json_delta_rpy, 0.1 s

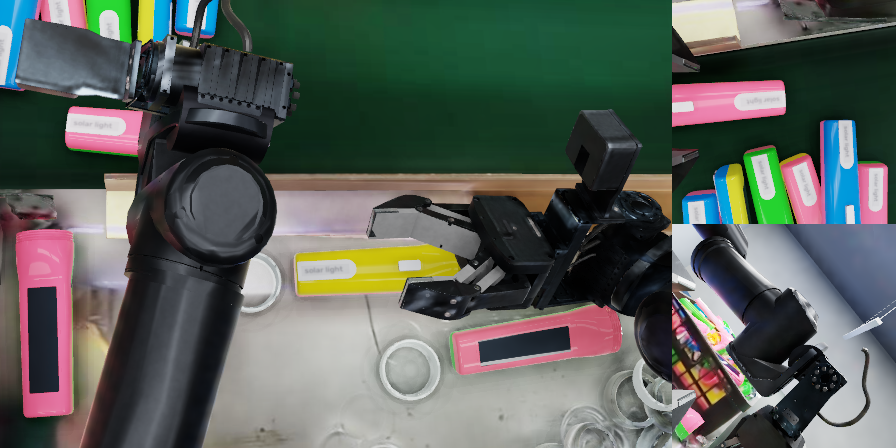R 283 27 187, -6 99 16, 80 14 -58, 73. L 435 198 76, 22 17 -96, 96 -19 19, 58. Camera 157 205 868, 21 -19 -96, -5 -98 19

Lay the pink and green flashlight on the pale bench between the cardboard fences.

{"right": {"position": {"x": 0.4, "y": 1.3, "z": 1.2}, "rotation": {"roll": 0.7, "pitch": 0.4, "yaw": -0.4}, "grip": 0.69}, "left": {"position": {"x": 0.5, "y": 1.6, "z": -2.0}, "rotation": {"roll": -0.5, "pitch": 1.0, "yaw": 1.5}}}
